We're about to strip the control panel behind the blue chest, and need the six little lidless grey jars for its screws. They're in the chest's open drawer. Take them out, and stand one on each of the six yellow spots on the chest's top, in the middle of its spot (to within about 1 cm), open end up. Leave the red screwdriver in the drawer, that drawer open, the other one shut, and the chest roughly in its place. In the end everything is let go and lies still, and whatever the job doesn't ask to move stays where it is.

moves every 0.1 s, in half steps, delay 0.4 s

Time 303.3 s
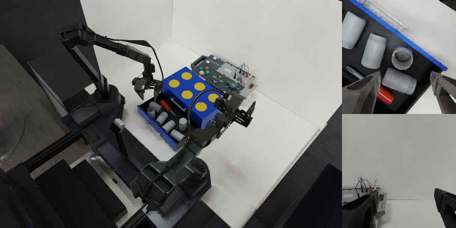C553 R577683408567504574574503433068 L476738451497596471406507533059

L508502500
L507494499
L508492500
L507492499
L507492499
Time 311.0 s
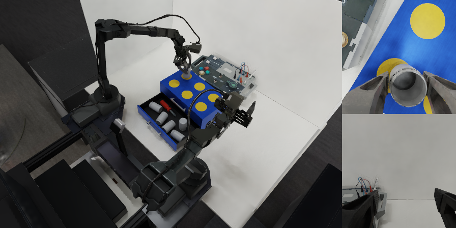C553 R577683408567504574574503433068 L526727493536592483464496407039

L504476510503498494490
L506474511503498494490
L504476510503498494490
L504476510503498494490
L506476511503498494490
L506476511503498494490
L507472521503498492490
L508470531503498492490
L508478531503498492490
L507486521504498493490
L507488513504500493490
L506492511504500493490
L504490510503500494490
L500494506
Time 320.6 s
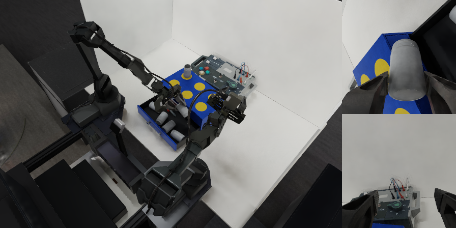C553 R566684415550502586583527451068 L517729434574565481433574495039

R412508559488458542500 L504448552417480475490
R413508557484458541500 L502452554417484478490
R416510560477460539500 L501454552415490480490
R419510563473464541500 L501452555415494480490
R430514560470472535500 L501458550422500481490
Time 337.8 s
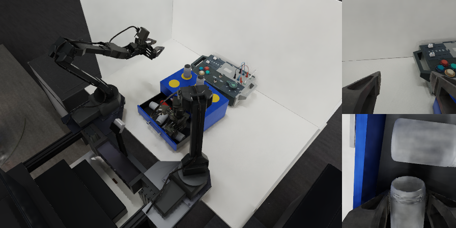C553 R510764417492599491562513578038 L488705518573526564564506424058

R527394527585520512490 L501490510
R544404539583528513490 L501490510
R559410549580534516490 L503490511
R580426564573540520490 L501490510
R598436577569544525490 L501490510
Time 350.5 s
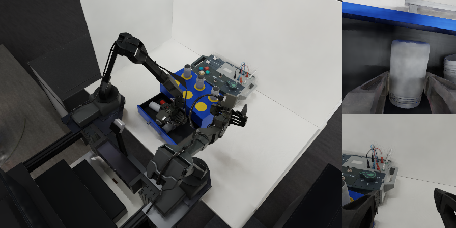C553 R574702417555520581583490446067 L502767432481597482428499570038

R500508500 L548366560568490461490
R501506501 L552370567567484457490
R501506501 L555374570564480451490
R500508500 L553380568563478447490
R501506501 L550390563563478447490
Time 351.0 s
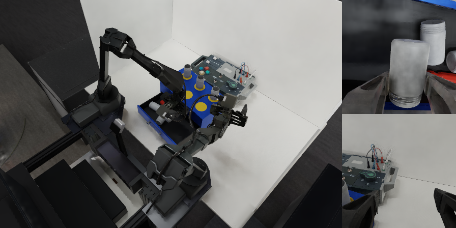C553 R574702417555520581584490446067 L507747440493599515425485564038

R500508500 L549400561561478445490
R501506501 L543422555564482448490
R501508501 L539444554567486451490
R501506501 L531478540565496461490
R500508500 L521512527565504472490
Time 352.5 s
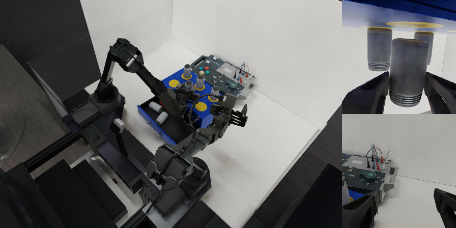C553 R574702417555520581583490446067 L526724464533527591406501534038

R500506500 L494492500
R500508500 L494492500
R501506501 L494492500
R501508501 L496494499
R501506501 L496492499
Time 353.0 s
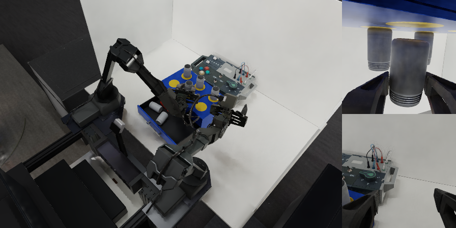C553 R574702417555520581583490446067 L526724464533527591406501534038

R501506501 L497492500
R501506501 L496492499
R501506501 L494492500
R500508500 L496492499
R501506501 L497494500
R501506501 L497492500
R500508500 L496492499
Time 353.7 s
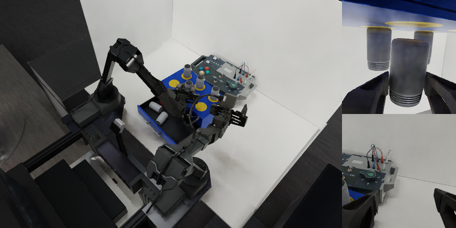C553 R574702417555520581584489446067 L526724464533526591406500534038

R501506501 L497494500
R501506501 L494492500
R501506501 L497494500
R501506501 L497494500
R500506500 L497494500
R500508500 L492494494
R500508500 L487496493
R501506501 L490502493
R500508500 L493508496
R500508500 L494512500
R500508500 L496514499
R501506501 L499512499
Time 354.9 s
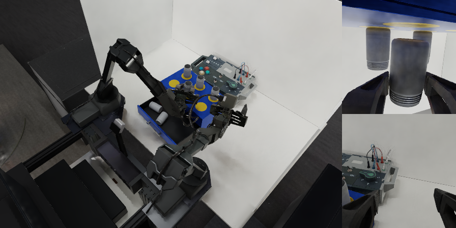C553 R574702417555520581584490446067 L525724464533526591406500534038

R501506501 L497510500
R501506501 L499504499501502499529
R501506501 L499502499501502499529
R501506501 L499500499501502499525
R501506501 L499500499500502500507
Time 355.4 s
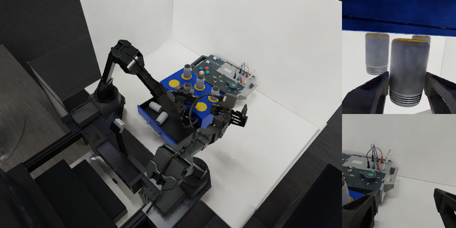C553 R574702417555520581584490446067 L525727464533526591406501534038

R500508500
R501506501
R501506501 L497496500
R500508500 L493480487
R500508500 L490462476501502501500
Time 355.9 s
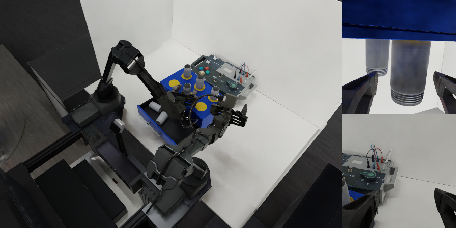C553 R574702417555520581584490446067 L525727464533525591406502534066

R501506501 L466464457484512507500
R500508500 L447472449467520510500
R501506501 L423512447448524521500
R501506501 L408548455435524531500
R501506501 L401576462430518535488
R501506501 L398588465429514533488
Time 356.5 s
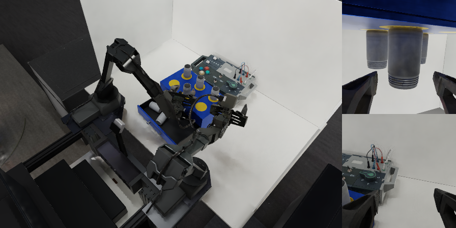C553 R574702417555520581584490446067 L521724459536531588407500538066

R501506501 L410590471440508531493
R500508500 L422584478450502526500
R500508500 L452572488470500518500
R501506501 L476558496484498510500
R501508501 L492536500494498506500
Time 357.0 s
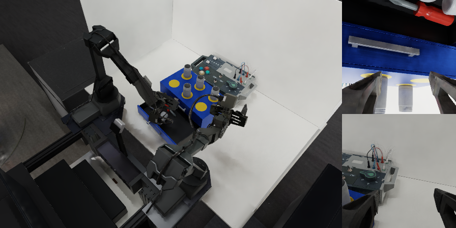C553 R574702417555520581584489446067 L502737449535575557415500552055

R500508500 L494520503
R501506501 L494510506
R501506501 L496506504
R501506501 L497508506
R500508500 L497506506
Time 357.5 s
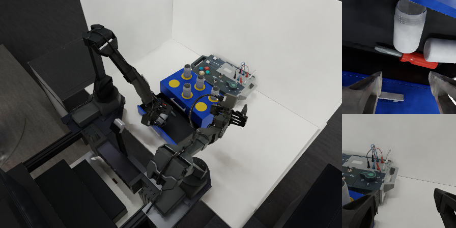C553 R574702417555520581583490446067 L494749447528586542415501553055

R500508500 L496506504
R500508500 L497506506
R500508500 L496506504
R501506501 L496506504
R501508501 L496506504
R501506501 L496506504
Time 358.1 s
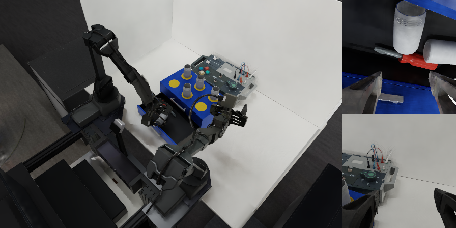C553 R574702417555520581584490446067 L494749447527586542415501553055

R501506501 L496506504
R501506501 L499504504
R501506501 L497502503
R501506501
R501506501
R501506501
R500508500
R501506501
R501506501
R501506501
R500506500
hold
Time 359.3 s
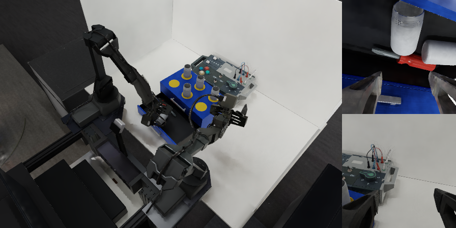C553 R574702417555520581584490446067 L493750448527587542415500553055

R503504500
R500504500
R500506500
hold
R500506500
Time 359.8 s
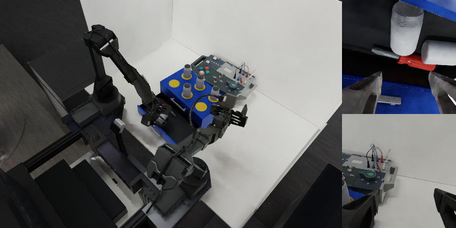C553 R574702417555520581583490446067 L493750448526587542415500553055

L500526500
R503504500 L497552503
R500506500 L496570501
L500574500
L499564501
L499554501
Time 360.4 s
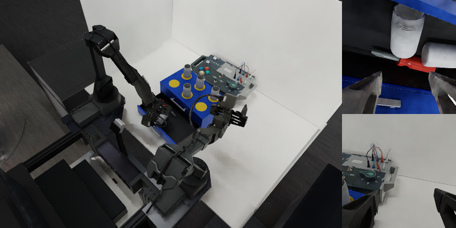C553 R574702417555520581584490446067 L493752447526587542414501552055

L499538501
L499526501
L500512500501502501460
L500504500501502501460
L500502500501500501460
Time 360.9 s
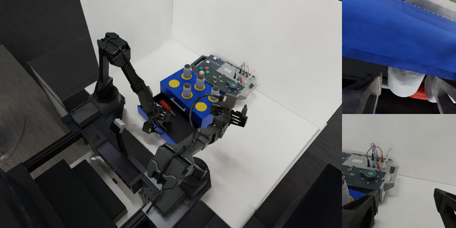C553 R574703417555521581584490446067 L493766447527587542414501552055

L501502499500500500462
L500502500500500500462
L499500501500500500462
L503476500
L504452499
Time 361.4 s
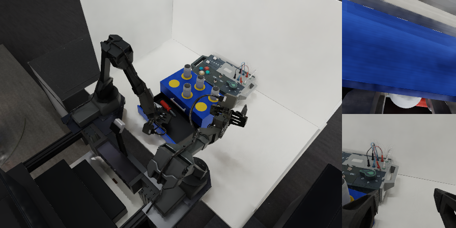C553 R574703417555521581584490446067 L493768448526587542415500552039

L507424499485494481490
L510410499468488464490
L510402504454480450490
L510402510445476444490
L513410518441470443490
L514416523438468446490
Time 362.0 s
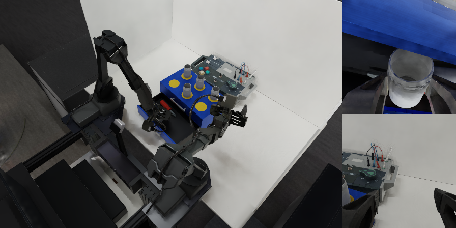C553 R574703417555521581584490446067 L494760447530587539414507550039

L517426531437464450490
L520430537437462453490
L524442547435458460490
L525450551432456466490
L529462561428456473490
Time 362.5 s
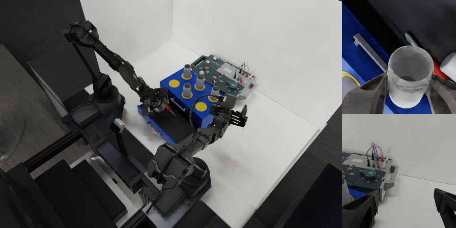C553 R574703417555521581584490446067 L496741451559580512420558515039

L531468565427458480490
L531476568424464488490
L538476570424468491490
L539478568421474494490
L538480567418478497490
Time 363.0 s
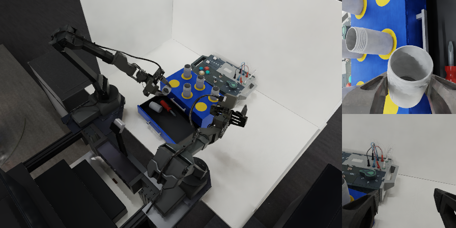C553 R574703417555521581584490446067 L501730463578563499444568453039

L533486557424486499490
L528492548432494502490
L521508530456500501490
L514520517477502500490
L511514509490502499490
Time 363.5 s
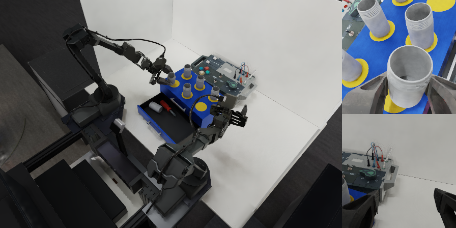C553 R574703417555521581584490446067 L507728477581555482464524410039

L511500506
L511490509
L508490509
L508492509
L508490509504500496490
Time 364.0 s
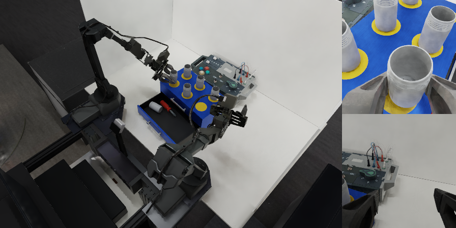C553 R574703417555521581584490446067 L509732480580551469465497406039

L510490507
L508490509504500496490
L510490507
L508490509
L510490507
L510488507503500494490
L510490507
L510490507
L507492507
L508490506
L508490506
L508492506
L508490506
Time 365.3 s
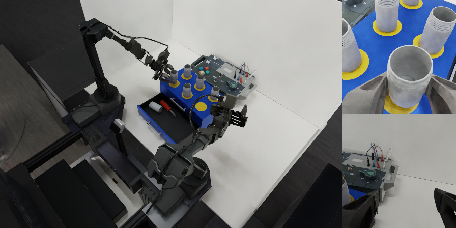C553 R574703417555521581584490446067 L509732481580551469465497406039

L508490506
L507492507
L508490506
L508490506
L508490506
L507490507
L508496506504500496490
L511500506507500496490
L510508504506500494490
L507512501
L506514500
L504514499
L503510497
L504506496
L503504497500502500528
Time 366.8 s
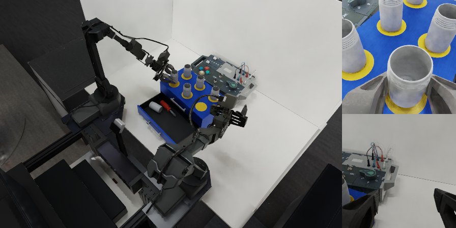C553 R574703417555521581584490446067 L510733482582550471466501406039

L503502497500502500528
L503500494500502500524
L503498497501502499507
L504498496
L503500494
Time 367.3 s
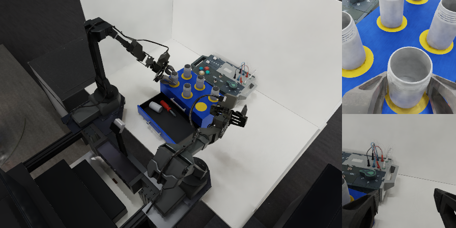C553 R574703417555521581584490446067 L510735482581550471466501406051

L503498494
L493478499
L484458504504502496500
L473454504526490492500
L466460503545476492500
L455482485562472500500
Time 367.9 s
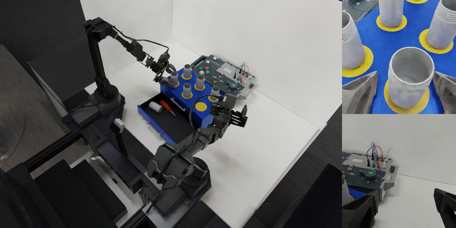C553 R574703417555521581584490446067 L510735482581550471466500406066

L448502470571474509500
L441526457563486527491
L437542453553492543491
L448540464538496547494
L459536467519502543500
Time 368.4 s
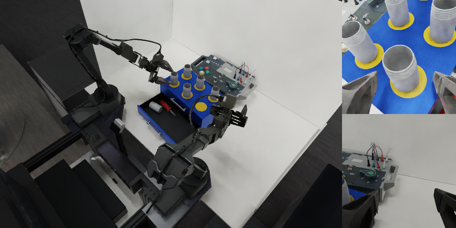C553 R574703417555521581584490446067 L502729482584554497477530407066

L454542464512506555500
L451546459501504572500
L455546449489504583500
L469540457482498576500
L480532466478494566500
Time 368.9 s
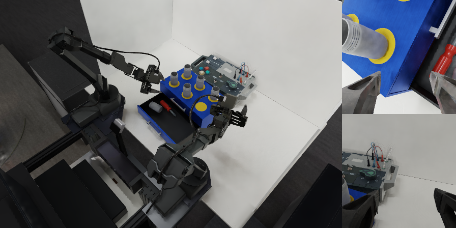C553 R574703417555521581584490446067 L490737474564574521465552422058

L493532479483496542500
L504532490489496523500
L511520497496498507500
L514506500
L517496500
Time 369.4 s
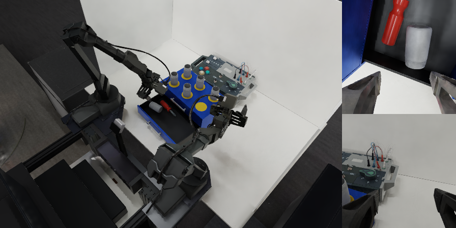C553 R574703417555521581584490446067 L479748466514598514442520421058

L514496500
L514496500
L514496500
L516494499
L516494499
